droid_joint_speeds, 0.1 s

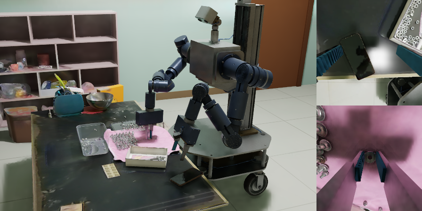R joints 154 -122 15 39 51 -84 -34, 402 9 13, 7 8 -99, -98 -19 -8, 20. L joints -107 -77 115 -135 -17 127 -36, 395 419 112, 30 -4 -95, -2 -100 3, 91. Camera 958 1674 848, -33 -88 -34, -94 35 0

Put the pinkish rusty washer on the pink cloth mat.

[-0.01, 0.00, -0.01, -0.01, 0.00, 0.01, 0.00, 0.91, 0.00, 0.00, 0.00, 0.00, 0.00, 0.00, 0.00, 0.01]
